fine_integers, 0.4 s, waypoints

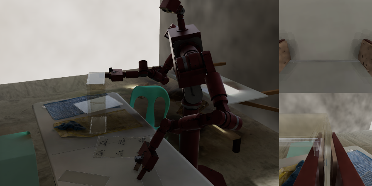R 582 -148 304, 100 10 -1, 10 -100 0, 3. L 325 540 16, 46 10 -88, 22 -98 1, 73. Base. Head 22 60. Camera 297 1954 951, 1 -94 -34, -100 -2 0
58160,-14785,30353,-21798,-1083,-21610,256,32464,54001,1626,-29854,-3319,-7447,7313,0,0,0,3911,10501

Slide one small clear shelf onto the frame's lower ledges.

58183,-14781,30363,-21796,-1088,-21615,0,30119,53789,1603,-29829,-3315,-7420,7396,0,0,-1,3907,10493
